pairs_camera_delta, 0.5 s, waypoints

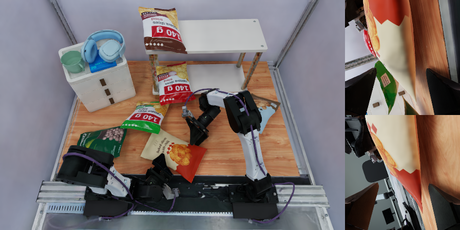R 98 130 962, -67 74 5, 32 23 92, 83. L -50 209 929, 55 -45 70, -27 70 66, 82. Camera 953, -2 -51 -86

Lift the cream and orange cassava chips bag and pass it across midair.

R: position x=-23 y=+11 z=-15 rotation rx=-1.5 ry=-0.8 rz=+1.0 grip=+1 | L: position x=+11 y=-1 z=-4 rotation rx=-1.7 ry=+2.8 rz=-0.3 grip=+1
